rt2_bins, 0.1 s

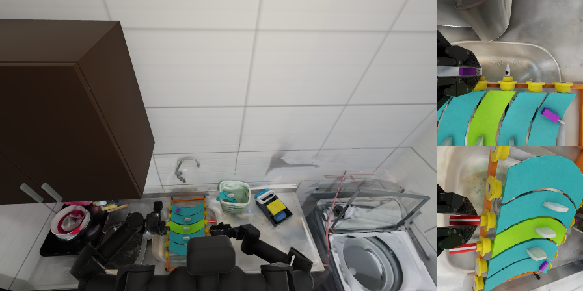R 389 -11 43, 32 58 -75, 89 7 44, 16. L 362 296 82, 13 1 -99, 7 -100 0, 13. Camera -107 -14 1352, 70 -3 -72, -1 -100 3

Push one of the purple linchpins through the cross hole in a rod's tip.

0 128 128 128 128 128 128 255 128 128 127 128 128 128 255
